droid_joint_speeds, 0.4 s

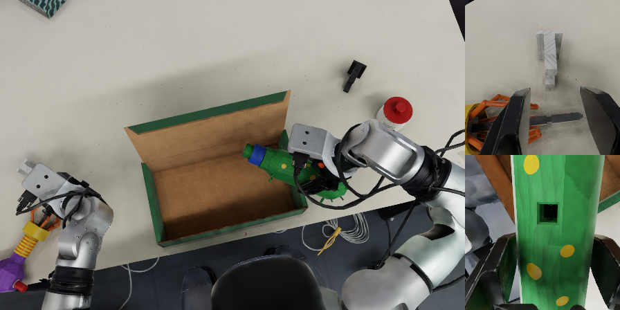R joints -67 -76 35 -20 70 83 43, 229 -132 137, 3 46 -89, 83 -51 -24, 51. L joints -29 61 -20 -4 -95 19 69, 338 329 71, 59 54 -60, 67 -74 -1, 39. Camera 76 37 933, 27 -6 -96, -23 -97 0

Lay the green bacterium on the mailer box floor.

[-0.87, 1.16, 0.77, 0.47, -0.16, 0.03, -0.02, 0.87, 0.00, 0.00, 0.00, 0.00, 0.00, 0.00, 0.00, 0.50]
